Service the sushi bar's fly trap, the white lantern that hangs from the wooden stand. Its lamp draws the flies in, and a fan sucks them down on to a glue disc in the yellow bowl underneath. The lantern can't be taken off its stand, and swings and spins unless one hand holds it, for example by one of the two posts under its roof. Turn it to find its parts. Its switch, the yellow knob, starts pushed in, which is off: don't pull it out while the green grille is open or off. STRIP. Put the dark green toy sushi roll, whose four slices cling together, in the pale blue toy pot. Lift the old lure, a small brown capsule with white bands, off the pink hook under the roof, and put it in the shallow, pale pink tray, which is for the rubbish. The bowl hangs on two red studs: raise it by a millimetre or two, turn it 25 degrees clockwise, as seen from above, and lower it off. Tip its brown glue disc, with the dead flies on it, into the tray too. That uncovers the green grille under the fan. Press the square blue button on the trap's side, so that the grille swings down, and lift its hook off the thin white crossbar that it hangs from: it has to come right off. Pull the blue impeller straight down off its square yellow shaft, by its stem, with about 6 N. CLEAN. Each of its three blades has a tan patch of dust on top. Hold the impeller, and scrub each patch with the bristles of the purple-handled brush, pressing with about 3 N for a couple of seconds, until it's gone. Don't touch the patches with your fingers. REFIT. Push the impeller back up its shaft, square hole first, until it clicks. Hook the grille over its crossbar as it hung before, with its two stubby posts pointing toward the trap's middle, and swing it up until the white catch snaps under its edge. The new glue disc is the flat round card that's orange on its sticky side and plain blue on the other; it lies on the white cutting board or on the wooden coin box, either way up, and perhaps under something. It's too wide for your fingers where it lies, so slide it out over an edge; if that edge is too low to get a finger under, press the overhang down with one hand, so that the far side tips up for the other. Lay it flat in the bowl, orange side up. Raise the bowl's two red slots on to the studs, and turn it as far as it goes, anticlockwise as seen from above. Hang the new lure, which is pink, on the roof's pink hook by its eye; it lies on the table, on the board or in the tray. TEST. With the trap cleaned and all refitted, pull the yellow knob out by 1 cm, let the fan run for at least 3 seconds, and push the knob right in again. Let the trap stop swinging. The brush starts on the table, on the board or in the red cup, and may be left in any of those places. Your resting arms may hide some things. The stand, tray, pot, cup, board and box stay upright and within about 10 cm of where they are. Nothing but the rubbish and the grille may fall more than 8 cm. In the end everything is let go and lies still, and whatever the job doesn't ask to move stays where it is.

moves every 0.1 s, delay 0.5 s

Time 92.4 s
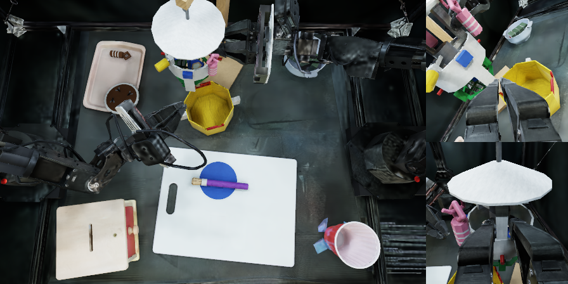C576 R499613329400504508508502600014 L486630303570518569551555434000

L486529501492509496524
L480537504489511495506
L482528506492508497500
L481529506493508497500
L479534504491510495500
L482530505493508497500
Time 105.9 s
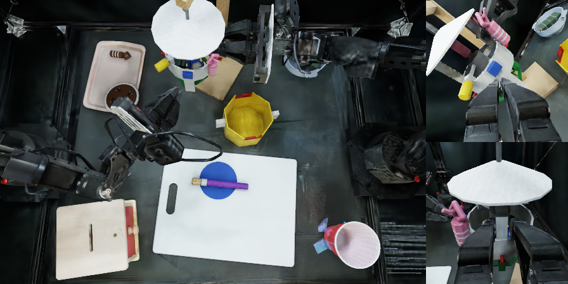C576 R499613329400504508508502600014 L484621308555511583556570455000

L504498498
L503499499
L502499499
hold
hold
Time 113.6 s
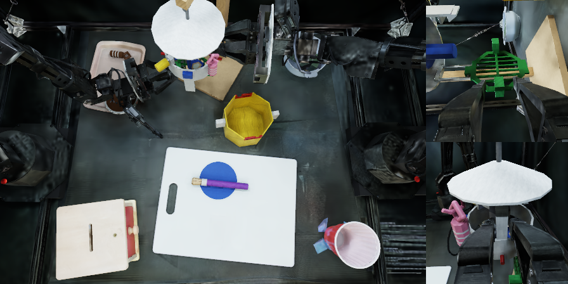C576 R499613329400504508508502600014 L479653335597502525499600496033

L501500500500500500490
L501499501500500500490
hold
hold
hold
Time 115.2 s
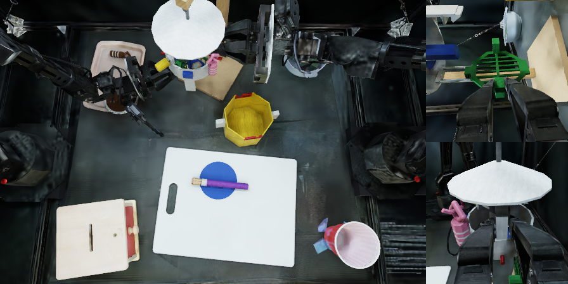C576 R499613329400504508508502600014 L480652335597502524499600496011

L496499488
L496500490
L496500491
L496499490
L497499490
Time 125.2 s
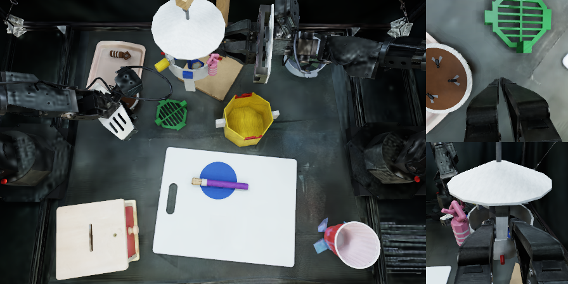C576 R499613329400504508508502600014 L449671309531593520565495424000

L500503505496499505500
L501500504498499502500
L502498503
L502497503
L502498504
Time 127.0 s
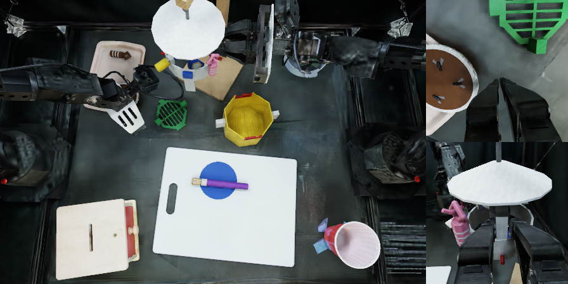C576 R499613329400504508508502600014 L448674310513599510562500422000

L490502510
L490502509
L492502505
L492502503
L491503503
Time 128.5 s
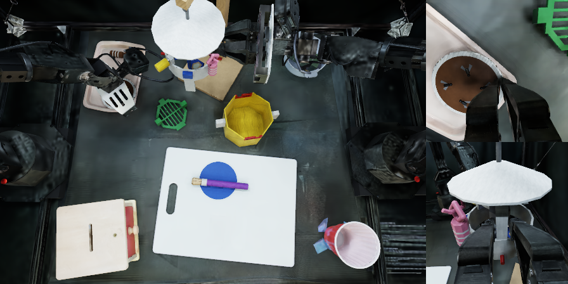C576 R499613329400504508508502600014 L442675323514598511562500422000

L497503497
L498502498
hold
hold
hold
L499492499
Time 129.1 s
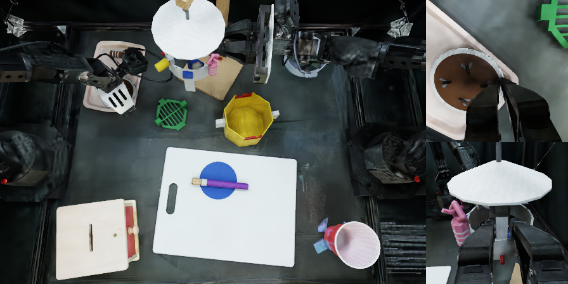C576 R499613329400504508508502600014 L441676322514598511562500422000

L500483500
L503474501504502498536
L507467504508504495536
L511472505512507491526
L513480505515509489507
L512487504516509488500
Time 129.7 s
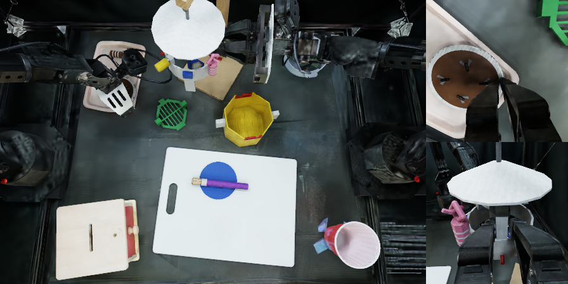C576 R499613329400504508508502600014 L440675322513599510562500422000

L513488503516510487500
L513487503515511486500
L514486503515511486500
L514486503514510485500
L515486503513511484500
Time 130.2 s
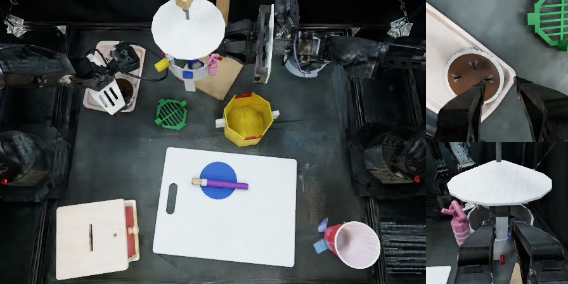C576 R499613329400504508508502600014 L442666323523595523557506418035

L515485503513511484500
L514485504513510484500
L514484505513509484500
L514484506513508483500
L515482506511506482500
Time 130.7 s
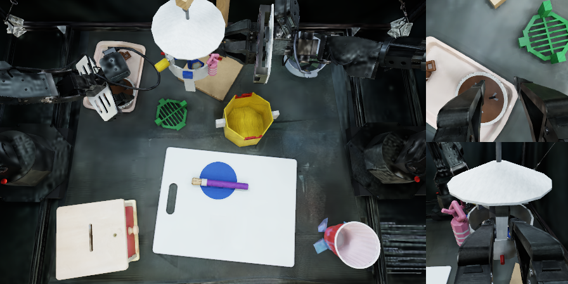C576 R499613329400504508508502600014 L446662325545581538547514413035

L515483507509508482500
L516484505507509482500
L515484504504510482500
L515484503501511481500
L515485503499512481500
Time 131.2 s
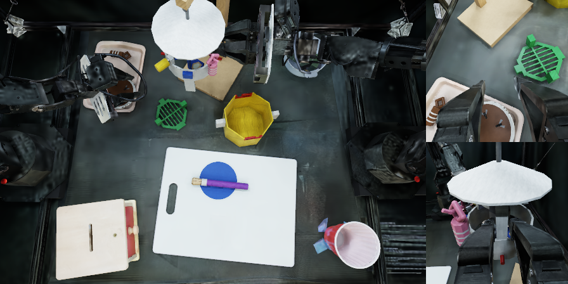C576 R499613329400504508508502600014 L453655326569559542536522409035

L515484504497512482500
L515483505496513482500
L514483505496513482500
L513483505495513482500
L512484505495514483500
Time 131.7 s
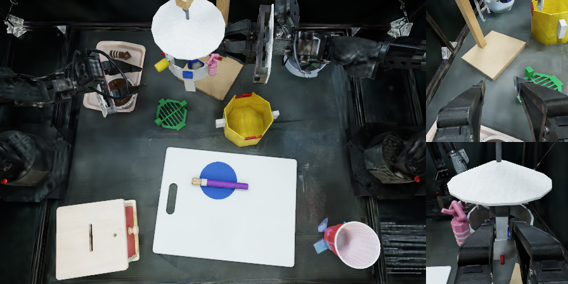C576 R499613329400504508508502600014 L459649328587534534529520406035

L511485505495514484500
L512485505495515484500
L513485504495516484500
L514488503498512488500
L513491503500506493500
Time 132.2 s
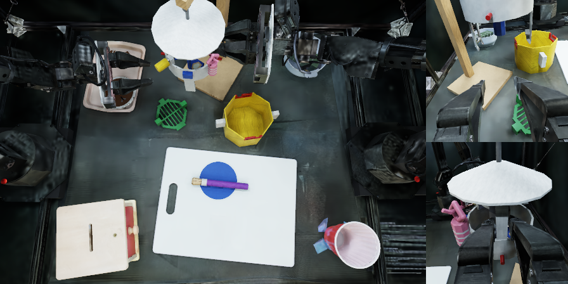C576 R499613329400504508508502600014 L465644329598512514513507401035

L513494501501502497500
L512494499
L512495500500501498500
L511495501
L511495501500501498500
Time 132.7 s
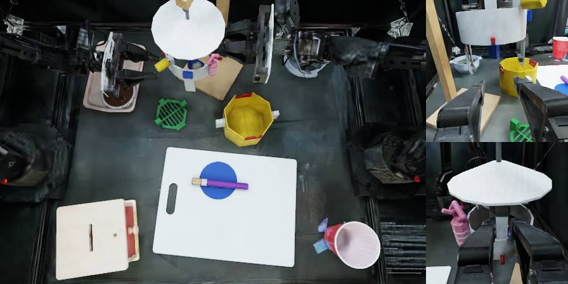C576 R499613329400504508508502600014 L470639330599492494493499400035

L510495501
L507496501
L504496501
L503496501
L503497501
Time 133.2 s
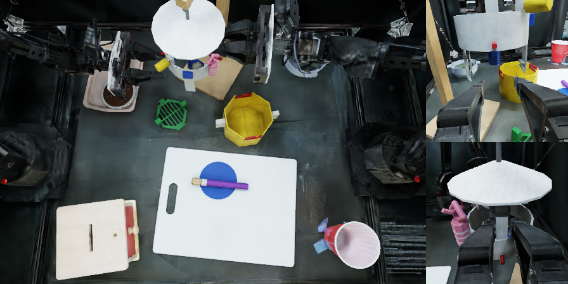C576 R499613329400504508508502600014 L474639329599490492492499400035

L503497501
L503497501
L502497502
L501498501
hold
hold
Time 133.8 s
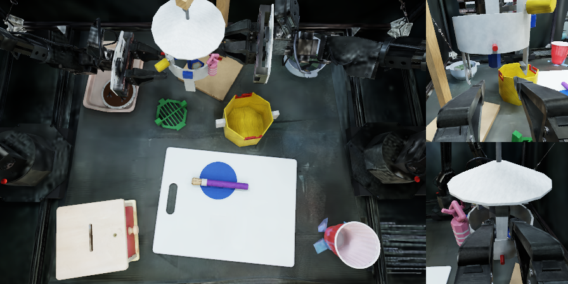C576 R499613329400504508508502600014 L475638329599489491491498400035

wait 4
L511497500
L521495499500499499500
L518496498
L517498498
L517499501499499499500
L518499501
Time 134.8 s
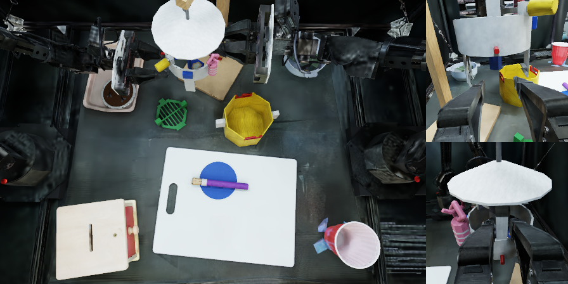C576 R499613329400504508508502600014 L476638330599489491491499400035

L513500499
L510501501
L509502501
L510501501
L509501500499499500500
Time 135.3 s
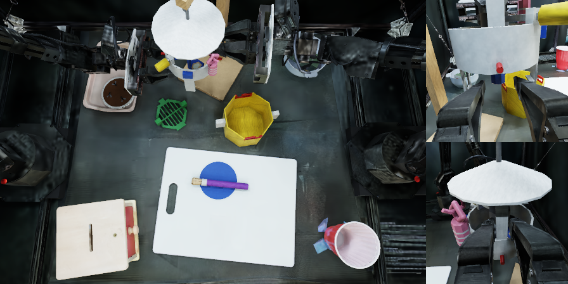C576 R499613329400504508508502600014 L484635329599487492492500400035

L509501500
L509501500
L508501500
L505501501
L502502501
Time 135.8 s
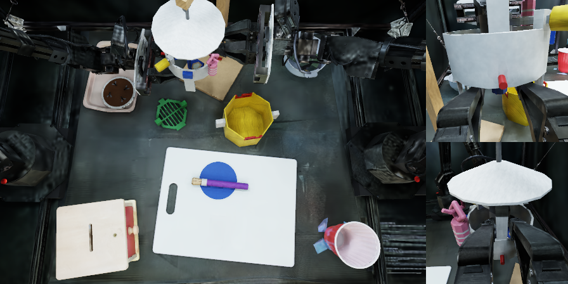C576 R499613329400504508508502600014 L489635329599486492492499400035

L501502501
hold
L501502500499500500465
L500501500499500500465
L500501500499500500479
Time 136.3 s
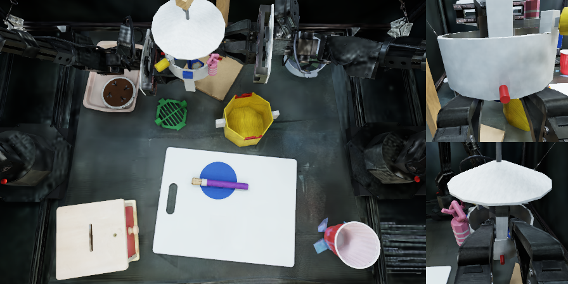C576 R499613329400504508508502600014 L492634329599486493493499400035

L500501500500500500483
L500500500500500500483
L500500500500500500483
hold
hold
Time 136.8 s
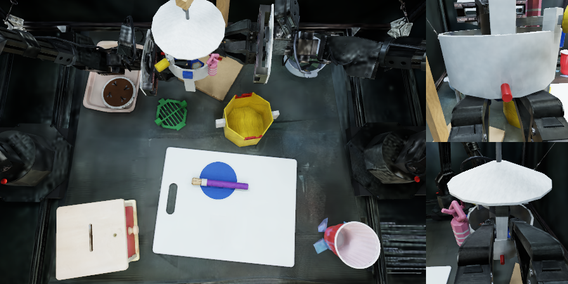C576 R499613329400504508508502600014 L492635329599486493493498400018

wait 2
L500505500
L500510500
L500516499
L500517499
L501523498
L501528497
L488523498
L474515500
L462508502
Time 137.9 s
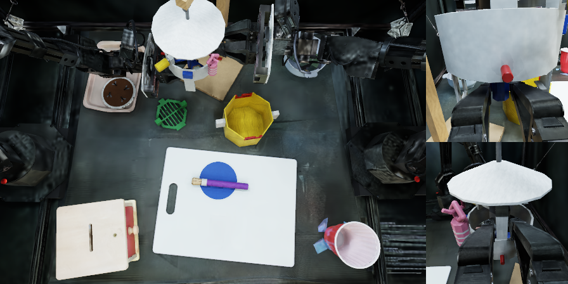C576 R499613329400504508508502600014 L492639329599486493493497400018

L455506504
L462503502
L467503490500498500490
L469503479500497501490
R500501500500500500528 L478501468500496501490
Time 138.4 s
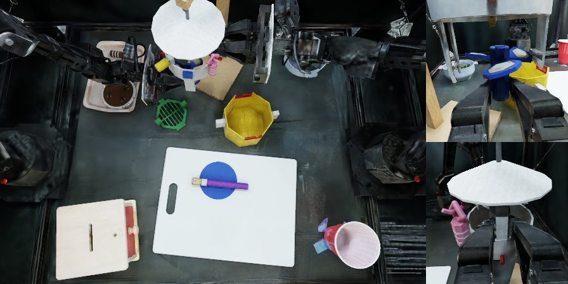C576 R499613329400504508508502600014 L488648328599486492492499400018

R500500500500500500528 L487500462500494501490
R500500500500500500521 L494498463500495500490
L502493461500496501490
L506487463501495501490
L507487465501495501490
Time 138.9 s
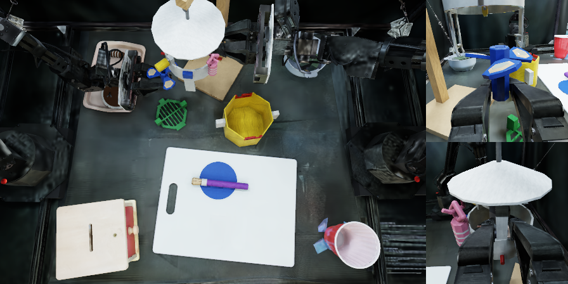C576 R499613329400504508508502600016 L474651325599487495495499400018

R505500499 L510483468501495501490
R511500499 L513478474501495501490
R515501499 L516475473500495501490
R513501501 L510483481500496501490
R520501502 L511484482500496502490
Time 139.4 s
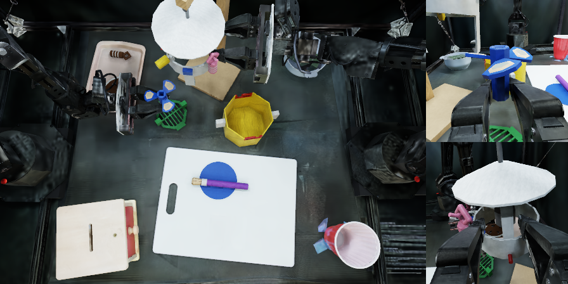C576 R499613329400503508508502600040 L475649310599488503503499400018

R528501501 L514480484500495502490
R534500501 L519474478500496501490
R525501502 L513480484
R517511491500502495500 L506489494
R513520479500503491500 L501496501
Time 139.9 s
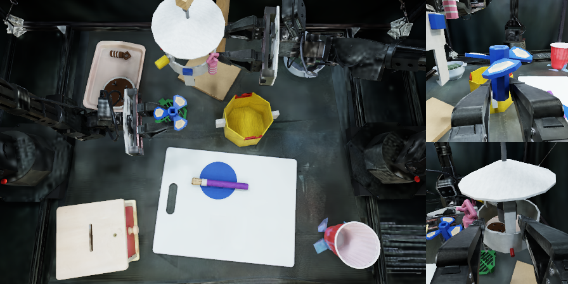C576 R502613328400503507507502600040 L483641299599488509510500400018

R510520478500503491500 L500496501
R505523474500501490500 L499496501
R502527472501501488500 L499496500
R500531468501501486500 L499497500
R500524474500501489500
